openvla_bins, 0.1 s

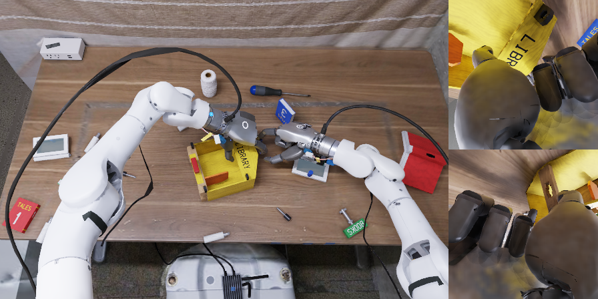R 122 7 1062, -67 49 56, 29 87 -41, 42, tips -37 -140 235, -36 -189 235, -14 -149 134, 6 -152 126, 27 -156 120. L 59 7 1045, 2 40 92, 95 -29 10, 79, tips -52 124 235, -55 214 234, -9 137 133, 10 139 129, 36 142 125. Camera 1037, 0 -43 -90

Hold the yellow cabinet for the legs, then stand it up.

125 130 131 128 128 128 109 128 128 128 128 128 128 128 128 128 128 128 128 128 128 128 128 128 128 128 128 128 221 128 128 128 128 128 128 128 128 128 128 128 128 128 128 128
